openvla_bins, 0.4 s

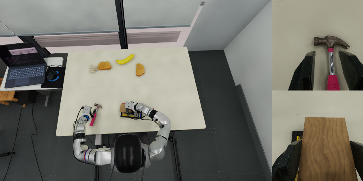R -78 140 1056, -75 13 65, 13 -93 33, 64. L -336 144 1058, 21 -47 86, 96 25 -10, 33. Camera 1104, 0 -35 -94

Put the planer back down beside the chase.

130 125 117 128 128 128 161 128 128 128 128 128 128 105
